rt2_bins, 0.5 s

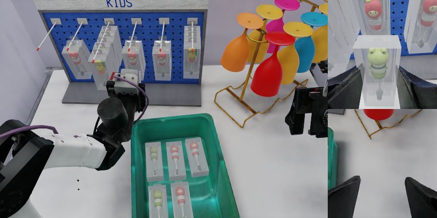R 256 -298 274, 85 7 -53, 9 -100 0, 66. L 434 128 207, 99 -6 10, -5 -100 -7, 48. Camera -122 -4 751, 65 5 -76, 2 -100 -4

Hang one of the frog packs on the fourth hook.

0 128 128 128 128 128 128 69 140 128 131 126 124 129 157
